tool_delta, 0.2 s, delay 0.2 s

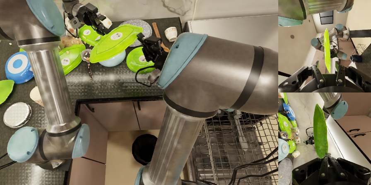R -29 488 478, -63 -24 74, 27 -96 -8, 4. L -175 512 576, 71 -18 -68, 13 98 -12, 62. Camera 794, -6 89 45, 100 7 0

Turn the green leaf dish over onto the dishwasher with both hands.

R500500500500500500496 L506511534511491495499
